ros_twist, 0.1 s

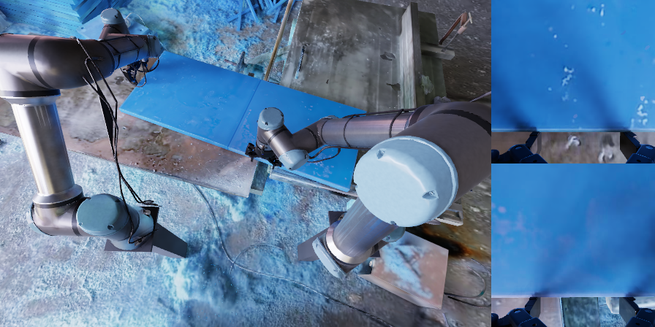R 273 -74 15, 0 -1 -100, -35 -94 1, 88. L 724 517 14, 0 1 -100, -94 35 0, 87. Camera -162 5 908, 44 -1 -90, 2 -100 2

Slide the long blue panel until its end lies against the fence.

right_twist: {linear: {x: -0.015, y: -0.056, z: 0.001}, angular: {x: 0.00, y: 0.00, z: 0.00}}
right_gripper: {position: 0.088}
left_twist: {linear: {x: -0.027, y: -0.038, z: 0.002}, angular: {x: -0.03, y: -0.04, z: 0.06}}
left_gripper: {position: 0.088}
